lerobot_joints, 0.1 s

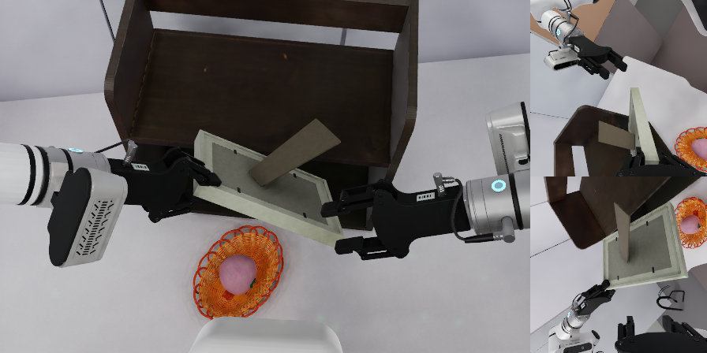R joints 15 70 -76 -104 -51 -83 248, 253 -99 420, 5 91 -41, -56 -32 -77, 45. L joints -37 -58 96 108 66 65 -87, 322 49 394, 18 -76 -63, -51 47 -72, 20. Camera -3 1 1094, 43 -3 -90, -6 -100 0
{"right_j1.pos": 14.6, "right_j2.pos": 70.1, "right_j3.pos": -76.5, "right_j4.pos": -104.3, "right_j5.pos": -50.7, "right_j6.pos": -83.0, "right_j7.pos": 247.7, "right_grip.pos": 73, "left_j1.pos": -37.5, "left_j2.pos": -58.2, "left_j3.pos": 96.1, "left_j4.pos": 107.9, "left_j5.pos": 66.2, "left_j6.pos": 64.6, "left_j7.pos": -87.3, "left_grip.pos": 31}

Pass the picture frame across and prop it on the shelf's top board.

{"right_j1.pos": 13.7, "right_j2.pos": 66.2, "right_j3.pos": -77.3, "right_j4.pos": -108.6, "right_j5.pos": -51.9, "right_j6.pos": -78.4, "right_j7.pos": 258.4, "right_grip.pos": 72, "left_j1.pos": -50.7, "left_j2.pos": -52.8, "left_j3.pos": 101.7, "left_j4.pos": 109.2, "left_j5.pos": 70.0, "left_j6.pos": 65.0, "left_j7.pos": -104.8, "left_grip.pos": 0}
